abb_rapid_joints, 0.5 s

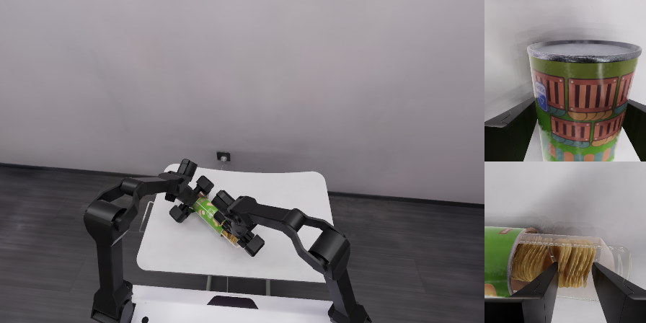R joints 50 121 77 -39 0 90, 259 6 48, 9 10 -99, -63 -76 -13, 30. L joints -16 119 67 -21 11 -67, 387 158 31, 22 -26 -94, 72 -61 34, 65. Camera -69 -21 890, 62 2 -78, 5 -100 1
T_ROB_R: MoveAbsJ [50.4,120.9,77.4,-39.1,0.2,89.9], vmax, fine, tool0;
T_ROB_R: g_MoveTo 30.3;
T_ROB_L: MoveAbsJ [-16.3,118.8,66.5,-20.8,11.1,-66.8], vmax, fine, tool0;
T_ROB_L: g_MoveTo 65.4;

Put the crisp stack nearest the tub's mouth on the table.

T_ROB_R: MoveAbsJ [50.5,119.2,74.1,-35.0,0.4,89.9], vmax, fine, tool0;
T_ROB_R: g_MoveTo 24.0;
T_ROB_L: g_MoveTo 58.9;
